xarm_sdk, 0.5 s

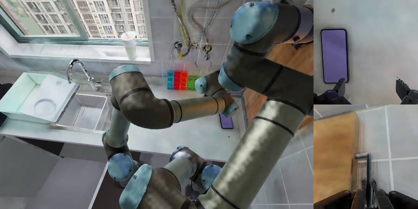R 335 -424 699, 42 -87 -27, 1 -29 96, 10. L 446 -248 110, 0 0 -100, -6 100 0, 87. Camera -118 -33 983, 52 13 -85, 14 -99 -7
right.set_servo_cartesian([335.0, -424.4, 699.3, 105.5, -6.6, 23.9])
right.set_gripper_position(99)
left.set_servo_cartesian([446.1, -248.0, 110.1, 179.9, 0.1, -176.4])
left.set_gripper_position(846)

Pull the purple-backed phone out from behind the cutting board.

right.set_servo_cartesian([334.3, -423.6, 704.3, 105.0, -7.1, 24.1])
right.set_gripper_position(0)
left.set_servo_cartesian([446.6, -328.0, 51.0, 180.0, 0.1, -175.8])
left.set_gripper_position(849)
